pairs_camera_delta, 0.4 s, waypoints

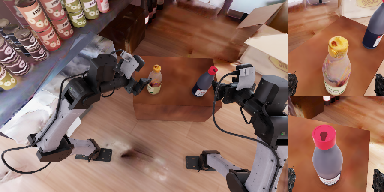R 306 -54 606, -19 -54 82, 98 -17 11, 83. L -7 -87 614, 73 -30 61, 59 72 -36, 83. Camera 975, 1 -48 -88

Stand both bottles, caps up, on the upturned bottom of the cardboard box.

R: position x=+0 y=+0 z=+0 grip=+1 | L: position x=+1 y=-1 z=-2 rotation rx=+1.2 ry=+0.7 rz=+0.2 grip=+1
